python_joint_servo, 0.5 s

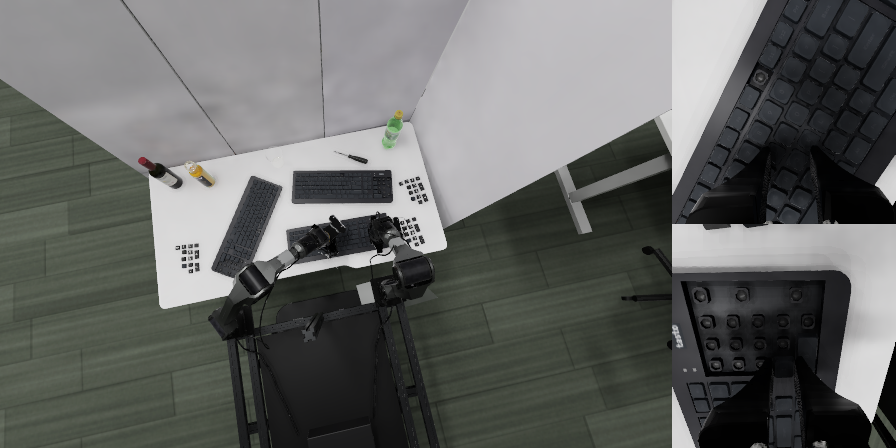R joints 4 93 -34 0 38 96, 211 -293 28, 0 0 -100, -100 2 0, 16. L joints -62 128 -93 3 49 -1, 241 -104 26, 8 -13 -99, -86 -50 0, 31. Camera 49 -102 1230, 20 -4 -98, -19 -98 0
right.servo_j([0.070, 1.621, -0.591, 0.001, 0.668, 1.671])
right.gripper.move(0.016)
left.servo_j([-1.075, 2.233, -1.627, 0.055, 0.852, -0.014])
left.gripper.move(0.031)

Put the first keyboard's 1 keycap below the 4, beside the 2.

right.servo_j([0.073, 1.543, -0.581, -0.003, 0.692, 1.675])
right.gripper.move(0.012)
left.servo_j([-1.078, 2.262, -1.628, 0.052, 0.842, -0.008])
